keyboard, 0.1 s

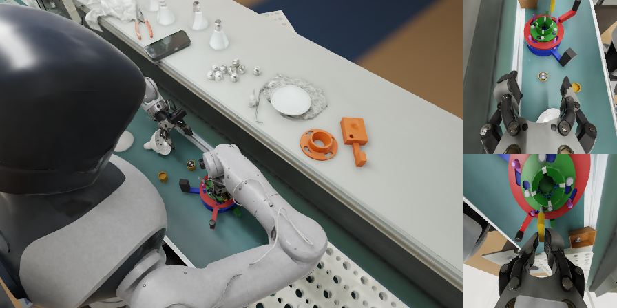R -28 917 382, -2 100 -1, 91 3 41, 10. L -198 903 608, 59 58 -56, -69 -1 -73, 79. Camera 1065, 0 85 52, 100 0 0

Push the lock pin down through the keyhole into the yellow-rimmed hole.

R> f3 x10
